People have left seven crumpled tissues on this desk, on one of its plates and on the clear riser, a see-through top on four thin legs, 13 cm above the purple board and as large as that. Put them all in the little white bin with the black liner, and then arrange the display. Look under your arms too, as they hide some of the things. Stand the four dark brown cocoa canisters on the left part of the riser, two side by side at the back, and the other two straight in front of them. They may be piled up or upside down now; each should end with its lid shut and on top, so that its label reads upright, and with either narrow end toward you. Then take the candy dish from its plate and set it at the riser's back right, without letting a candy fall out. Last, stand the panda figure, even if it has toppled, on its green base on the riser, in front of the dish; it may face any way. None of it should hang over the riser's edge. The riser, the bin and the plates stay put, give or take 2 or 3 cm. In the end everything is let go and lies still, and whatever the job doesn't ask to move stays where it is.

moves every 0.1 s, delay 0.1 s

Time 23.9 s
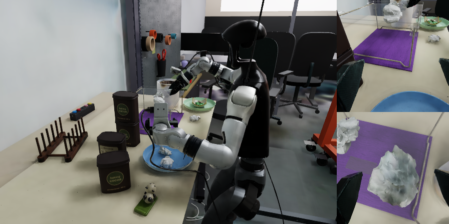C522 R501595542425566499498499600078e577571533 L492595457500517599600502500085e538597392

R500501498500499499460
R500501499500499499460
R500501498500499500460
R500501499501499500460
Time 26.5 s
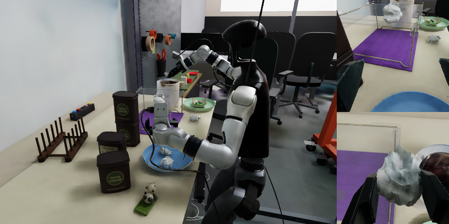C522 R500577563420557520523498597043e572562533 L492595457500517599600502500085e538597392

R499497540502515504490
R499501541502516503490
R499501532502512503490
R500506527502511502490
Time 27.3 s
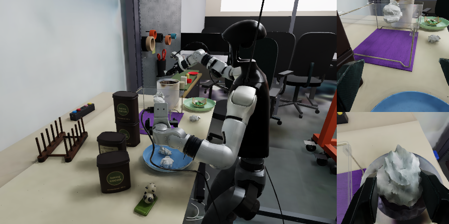C522 R500581582425552541548500588043e565562532 L492595457500517599600502500085e538597392

R499509505
R498507503
R498504502
R498504501
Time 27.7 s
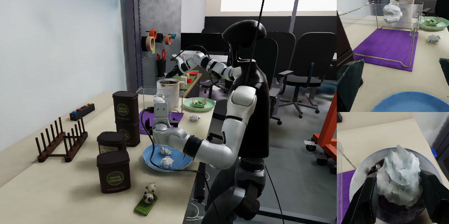C522 R500584584426552543550499587043e565564531 L492595457500517599600502500085e538597392

R498505501
R497505500
R497502500
R498499500
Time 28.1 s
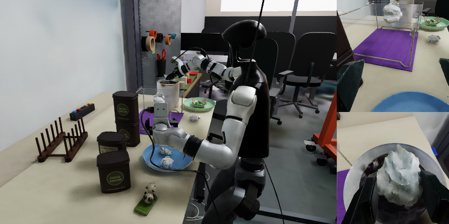C522 R500587584426552543550499587043e565565531 L492595457500517599600502500085e538597392

R498497499
R498497499
R497496499
R498496500
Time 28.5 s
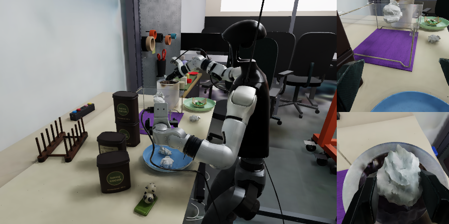C522 R500587584426552543550499587043e566566531 L492595457500517599600502500085e538597392

R498496500
R498497500
R498496499
R497496499
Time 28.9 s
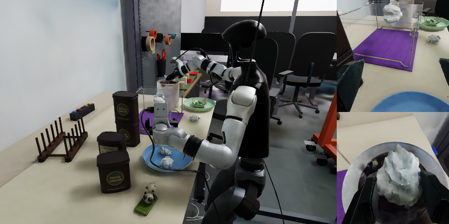C522 R501587584426552543550500587043e565566531 L492595457500517599600502500085e538597392

R497496499
R498497500
R498497500
R498496500
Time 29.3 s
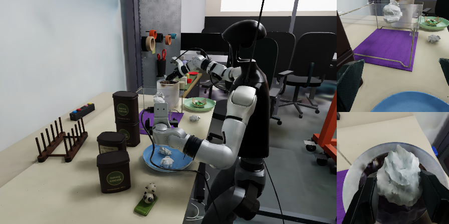C522 R500587584426552543550499587043e565566531 L492595457500517599600502500085e538597392

R497496499
R497496499
R497496499
R497496499
R498496499
R498496499
R497496499
R498497500
R498497500
